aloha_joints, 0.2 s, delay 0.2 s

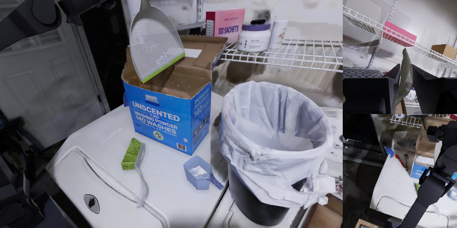R joints -16 97 117 -2 -8 -19, 480 -113 555, 94 -13 31, -24 -91 35, 14. Camera 106 -514 487, 63 54 -57, 61 -79 -7
[-0.277, 1.701, 2.048, -0.029, -0.134, -0.331, 0.16]

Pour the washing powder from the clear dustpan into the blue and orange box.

[-0.219, 1.543, 1.833, 0.014, -0.136, -0.505, 0.00]
